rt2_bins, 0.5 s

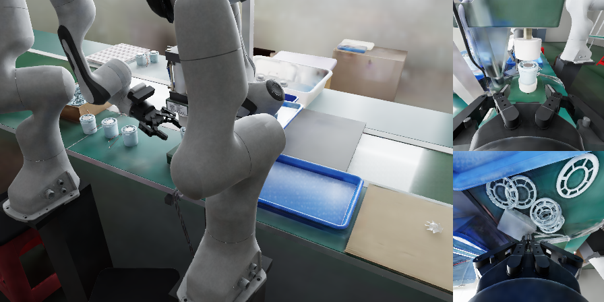R 387 -83 47, 12 55 -83, -98 22 1, 1. L 339 100 87, 0 -93 -37, -100 0 0, 80. Camera -515 -587 744, 72 40 -57, 48 -88 -1

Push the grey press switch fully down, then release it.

0 128 128 128 128 128 128 254 128 129 127 129 127 128 16
